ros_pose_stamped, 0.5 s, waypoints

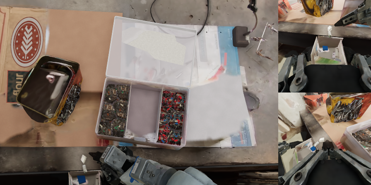R 409 60 16, 36 70 -62, 89 -46 0, 0. L 345 79 -21, 82 20 -54, 21 -98 -4, 83. Camera 292 2 849, 33 -8 -94, -1 -100 8
right_pose: {position: {x: 0.4087, y: 0.0603, z: 0.0164}, orientation: {x: -0.769, y: -0.468, z: -0.371, w: 0.228}}
right_gripper: {position: 0.0000}
left_pose: {position: {x: 0.3450, y: 0.0787, z: -0.0212}, orientation: {x: -0.874, y: -0.084, z: -0.474, w: 0.070}}
left_gripper: {position: 0.0826}

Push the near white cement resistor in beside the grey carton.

right_pose: {position: {x: 0.4147, y: 0.0751, z: 0.0132}, orientation: {x: -0.788, y: -0.434, z: -0.380, w: 0.213}}
left_pose: {position: {x: 0.3450, y: 0.0788, z: -0.0213}, orientation: {x: -0.874, y: -0.084, z: -0.474, w: 0.070}}
left_gripper: {position: 0.0762}
